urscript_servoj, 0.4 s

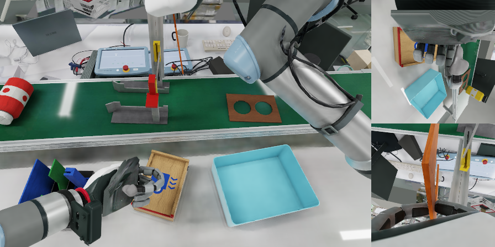R joints 66 -31 91 -49 -239 8, 726 6 534, 61 -17 -77, -3 97 -23, 3, tips -25 110 199, -22 129 203, -33 93 138, -54 91 136, -77 93 132. L joints -17 -94 -128 -138 280 172, 369 33 273, -3 -100 6, 69 -6 -72, 0, tips 4 121 187, 7 136 190, 21 107 130, 41 110 127, 63 116 119. Camera 182 11 825, 56 -6 -83, -4 -100 5
servoj([1.1450, -0.5334, 1.5930, -0.8553, -4.1694, 0.1417]) # right
rq_move(248) # right
set_thumb([-0.025, 0.110, 0.199]) # right
set_index([-0.022, 0.129, 0.203]) # right
set_middle([-0.033, 0.093, 0.138]) # right
set_ring([-0.054, 0.091, 0.136]) # right
set_little([-0.077, 0.093, 0.132]) # right
servoj([-0.2891, -1.6413, -2.2374, -2.4029, 4.8812, 2.9942]) # left
rq_move(255) # left
set_thumb([0.004, 0.121, 0.187]) # left
set_index([0.007, 0.136, 0.190]) # left
set_middle([0.021, 0.107, 0.130]) # left
set_ring([0.041, 0.110, 0.127]) # left
set_little([0.063, 0.116, 0.119]) # left

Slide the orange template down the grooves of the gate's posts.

servoj([1.1135, -0.4377, 1.5286, -0.8417, -4.2597, 0.3906]) # right
rq_move(255) # right
